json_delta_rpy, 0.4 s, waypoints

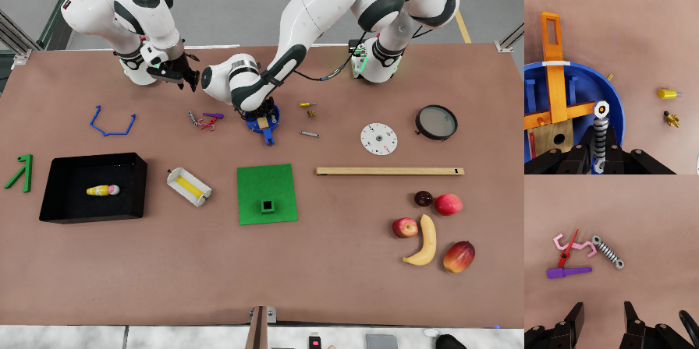R 177 -278 149, 0 0 -100, -24 -97 0, 47. L 225 48 35, -16 58 -80, -18 78 60, 15. Camera 819 26 939, -33 -2 -94, 0 100 -2

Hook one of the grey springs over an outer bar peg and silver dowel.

{"right": {"position": {"x": 0.1, "y": 0.2, "z": -0.2}, "rotation": {"roll": 0.0, "pitch": 0.1, "yaw": -0.1}, "grip": 0.53}, "left": {"position": {"x": 0.0, "y": -5.2, "z": -3.7}, "rotation": {"roll": -0.9, "pitch": -0.2, "yaw": 0.3}, "grip": 0.00}}
